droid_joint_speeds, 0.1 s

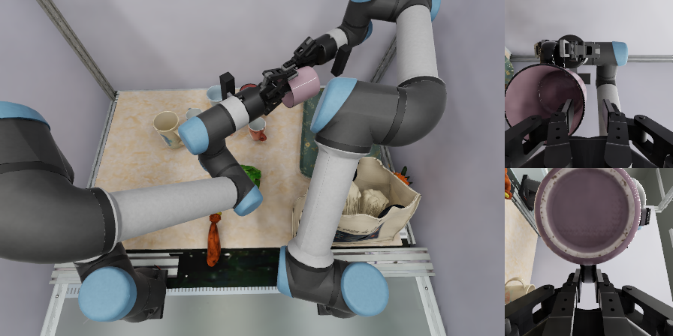R joints -195 -45 47 -2 -49 90, 565 -152 372, -56 83 0, 0 0 100, 15. L joints -236 -76 120 -222 -87 -90, 474 -144 418, 60 -80 -4, 2 -3 100, 34. Camera -7 -45 909, 44 0 -90, -2 -100 -1

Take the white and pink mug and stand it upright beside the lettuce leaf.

[0.00, 0.00, 0.00, 0.00, 0.00, 0.00, 1.00, 0.09, 0.05, -0.06, 0.00, -0.21, 0.00, 0.59]
